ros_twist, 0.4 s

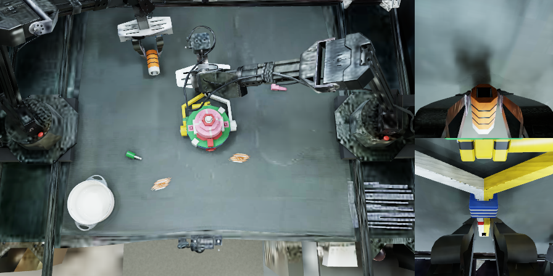R 170 10 19, 49 5 -87, -10 100 0, 16. L 232 164 33, -25 -5 -97, 18 -98 1, 31. Camera -264 -1 990, 24 0 -97, -1 -100 0

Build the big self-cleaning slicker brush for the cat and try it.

right_twist: {linear: {x: 0.001, y: 0.000, z: 0.008}, angular: {x: 0.01, y: -0.04, z: -0.01}}
right_gripper: {position: 0.000}
left_twist: {linear: {x: 0.074, y: -0.080, z: 0.001}, angular: {x: 0.00, y: -0.02, z: -0.05}}
left_gripper: {position: 0.000}
